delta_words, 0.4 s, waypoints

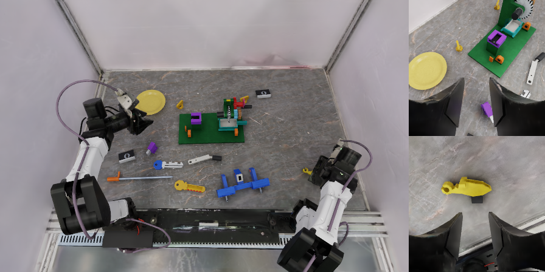R 398 901 299, 24 87 44, 85 2 -52, 43. L -240 773 508, 73 30 61, 64 1 -77, 40. Camera 962, -3 88 48, 100 3 0

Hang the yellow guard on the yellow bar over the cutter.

R right 5 up 3 away 3 tipright 2 L right 0 open 1
